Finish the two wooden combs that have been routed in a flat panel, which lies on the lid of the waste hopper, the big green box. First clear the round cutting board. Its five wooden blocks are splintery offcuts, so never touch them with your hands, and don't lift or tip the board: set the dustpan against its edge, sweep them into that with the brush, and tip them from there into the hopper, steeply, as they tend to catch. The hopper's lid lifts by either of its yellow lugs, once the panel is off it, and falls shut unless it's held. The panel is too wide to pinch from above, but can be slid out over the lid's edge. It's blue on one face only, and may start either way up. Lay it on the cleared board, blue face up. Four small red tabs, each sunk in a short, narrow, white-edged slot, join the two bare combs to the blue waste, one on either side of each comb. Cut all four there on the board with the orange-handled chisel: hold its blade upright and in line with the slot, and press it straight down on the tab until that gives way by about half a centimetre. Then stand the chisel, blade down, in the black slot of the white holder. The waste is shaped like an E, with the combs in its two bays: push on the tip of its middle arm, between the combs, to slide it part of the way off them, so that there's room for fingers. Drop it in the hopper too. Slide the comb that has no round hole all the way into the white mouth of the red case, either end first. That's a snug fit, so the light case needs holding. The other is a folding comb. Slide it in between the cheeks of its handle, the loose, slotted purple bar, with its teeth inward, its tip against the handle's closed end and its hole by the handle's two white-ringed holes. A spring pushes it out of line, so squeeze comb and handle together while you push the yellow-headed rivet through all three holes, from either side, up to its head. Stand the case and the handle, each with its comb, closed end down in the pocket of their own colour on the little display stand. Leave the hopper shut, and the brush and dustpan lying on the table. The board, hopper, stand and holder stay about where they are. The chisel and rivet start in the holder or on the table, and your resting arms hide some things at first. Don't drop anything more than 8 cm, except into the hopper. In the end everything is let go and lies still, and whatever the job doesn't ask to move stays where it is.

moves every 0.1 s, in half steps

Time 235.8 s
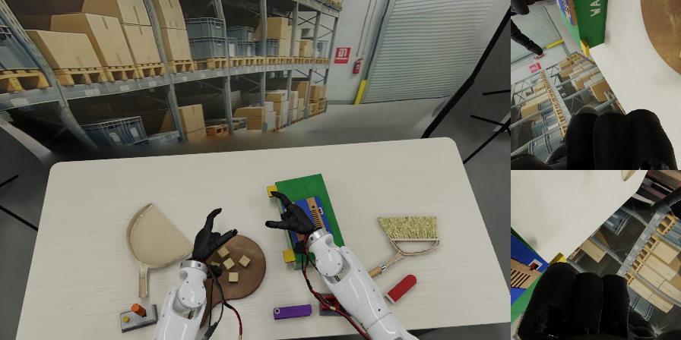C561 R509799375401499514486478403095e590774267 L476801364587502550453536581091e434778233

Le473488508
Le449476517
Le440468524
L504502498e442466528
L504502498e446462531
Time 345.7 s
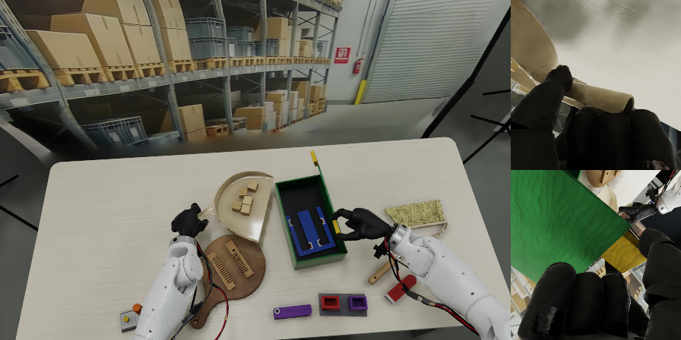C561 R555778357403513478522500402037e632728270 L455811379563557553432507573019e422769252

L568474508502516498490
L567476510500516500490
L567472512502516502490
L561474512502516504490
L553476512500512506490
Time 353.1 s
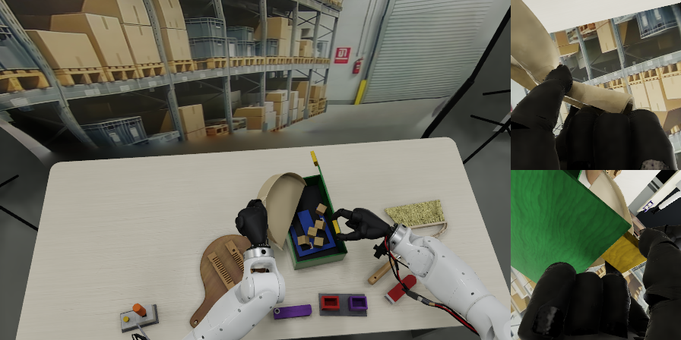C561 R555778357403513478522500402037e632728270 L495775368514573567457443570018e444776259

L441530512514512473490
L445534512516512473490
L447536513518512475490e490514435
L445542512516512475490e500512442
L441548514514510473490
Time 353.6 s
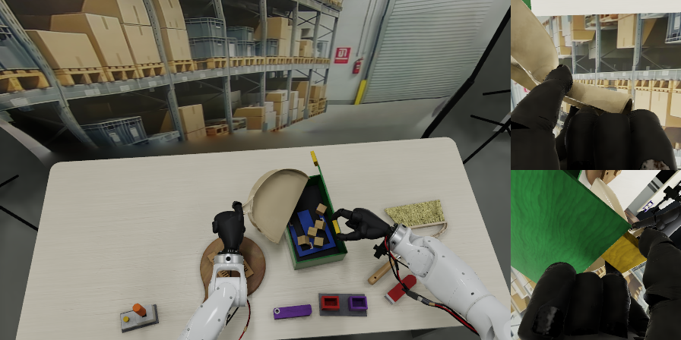C561 R555778357403513478522500402037e632728270 L482783372543552574452444568018e437778244

L441546518514508475490
L441548518512506475490
L443546518508504476490
L443546520503500478490
R478510495503502482490 L444544522499496480490
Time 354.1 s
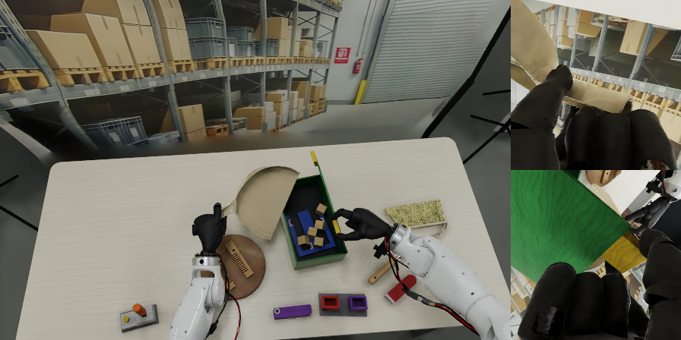C561 R554778357404516479522500402037e632728270 L469794376556535575443451566018e438779242

R454520491508502466490 L446540525497494482490
R449526487508500462490 L446538525493492484490
R451530487508500462490 L446536525489490483490
R453534487506500462490 L450536525485486485490
R453538487506500462490 L450536525483484487490
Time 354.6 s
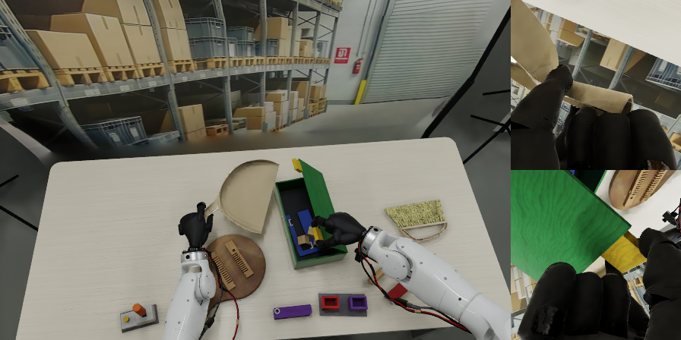C561 R542785355413545482521500402038e632727271 L458804382555533576432464564018e440779246

R455542487506500462490 L452534527479482489490
R457546487506498462490 L450534527475480490490
R461550489506498462490 L452530527475480490490
R463552490506500462490e470526532 L452530529475480490490
R465554490508500462490e466530534 L452530529475478490490
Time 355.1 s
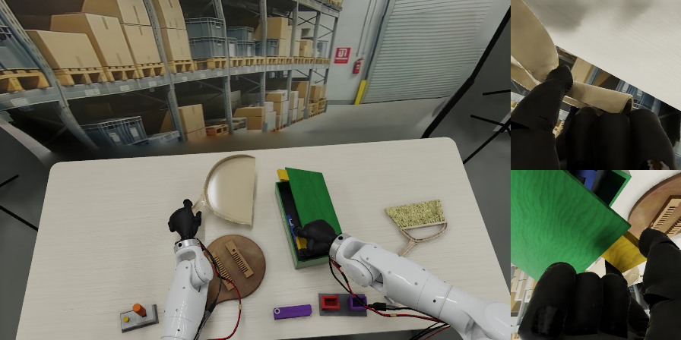C561 R531798352437576487521500402037e626731280 L444815388544548576418487556018e443778254

R467554490506500464490 L452530529475478490490
R473556490506498464490 L454532527475480490490
R474558492506498462490 L454532527475480490490
R480556493506498466490 L466534522482486493490
R484548493504498472490 L479530515490492495490
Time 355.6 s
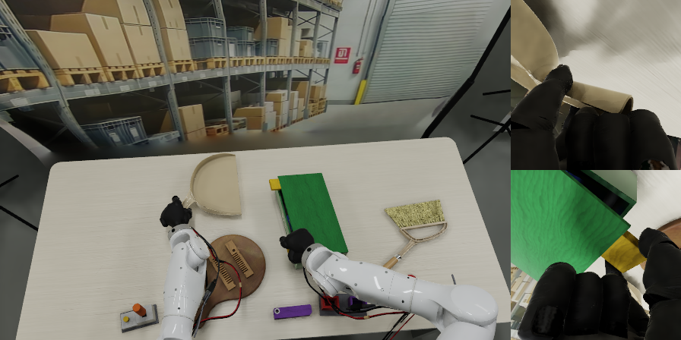C561 R526812351464593493520500402037e615736290 L434825394536560571410503543018e446773266

R488540495504498476490 L486530507492494497490
R492522495501498486490 L492514505
R494518496501498490490 L498506504
R496518498503498488490 L500506504
R496520498503498488490 L500508502
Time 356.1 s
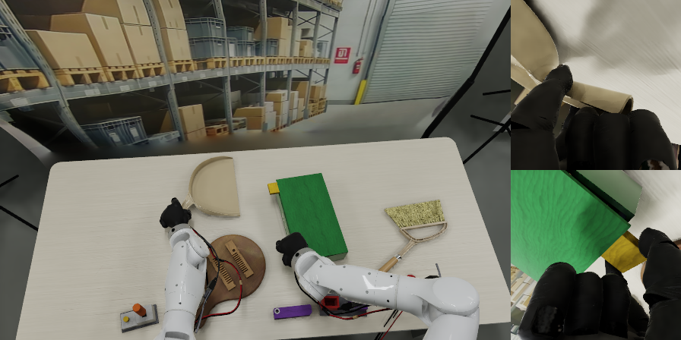C561 R525819351477597495520500402037e608738294 L433829394535562570409505542018e447772269

R496516498501498490490 L500506502
R496514498501498492490 L498506502
R496514498501500492490 L498508502
R496514498503500490490 L498508502
R496512498501498492490 L500506500
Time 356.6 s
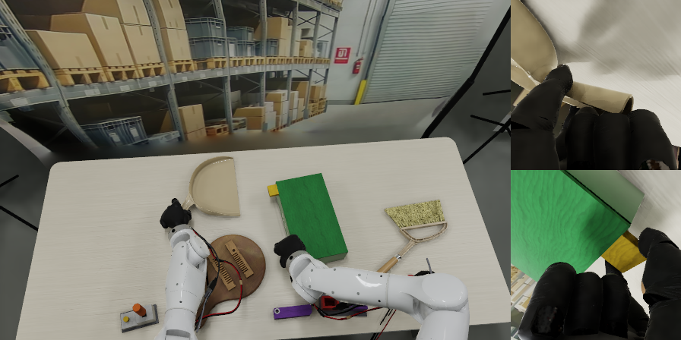C561 R525823351485599497520500402037e604739296 L433831394535562570409505541018e448771270

R496506498
R496500498
R496500498
R496500498
R496500498
R496500498
R496500498
R496500498
R496500498500498500515 L500500500500500500534
R496500498500498500515 L500500500500500500534
R496500498500498500511 L500500500500500500522
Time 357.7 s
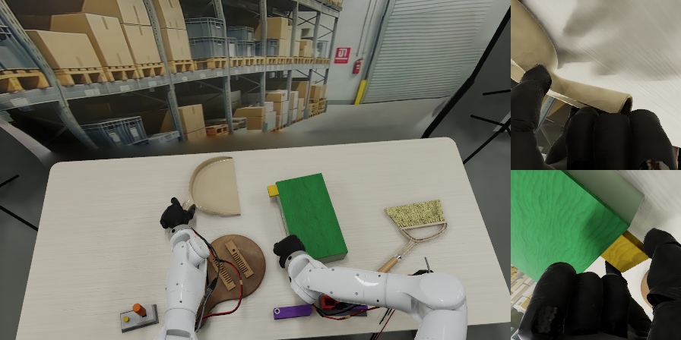C561 R524823351486599497520500402043e603739297 L433831394535562570409505541043e448771270

R496500498
R498500498
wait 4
R500490500 L500482500
R500482500 L500466500
R502478500 L506448502497510508500
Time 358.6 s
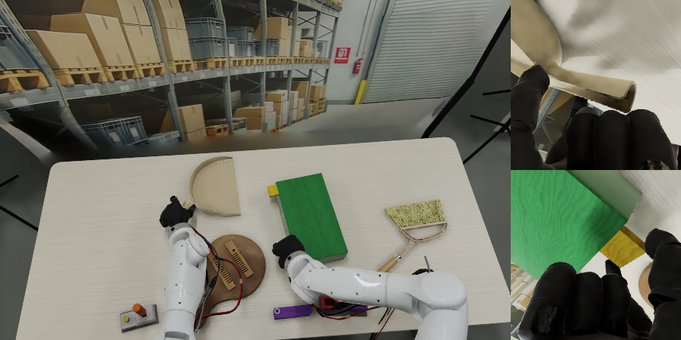C561 R524821350486599497522500402045e604738297 L433827394536562569410505542045e446772269

R502478502 L514442503495522514500
R508476497506498500500 L520452505493528518500
R513472491512496501500 L524470504493530520500
R515476485512496499500 L526478504493532520500
R515476485512494499500 L524476506491532519500
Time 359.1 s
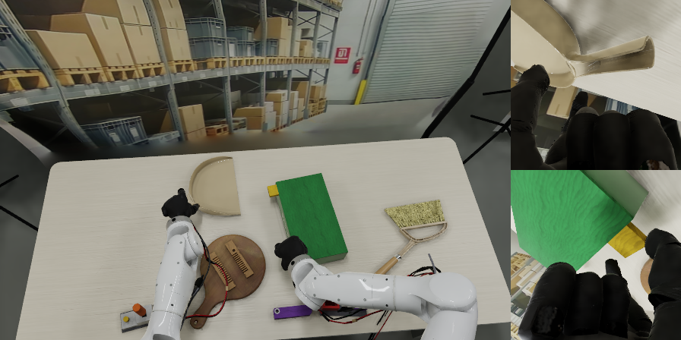C561 R525815348486599504525507403045e608735296 L439819395542573554423497564045e437770267

R517484483512494499500 L522476505491532521500
R519492481514494499500 L524474508493532522500
R520496477516494499500 L522476505491532519500
R520496477514494499500 L522476505491532519500
R518502471510494501500e526512472 L522474505493532520500
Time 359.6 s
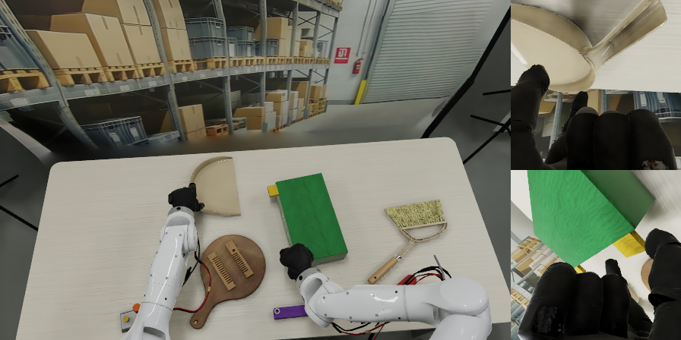C561 R529812344486598516531520407045e612734293 L444814396541584536443492582045e431765271

R518506471508496501500e526516470 L524476506493532520500
R520512467504500500500 L522476505491532521500
R518508469506500502500 L520478505491530521500
R514514467502500502500 L518480505491530519500
R514518467496504502500 L518482503491532519500
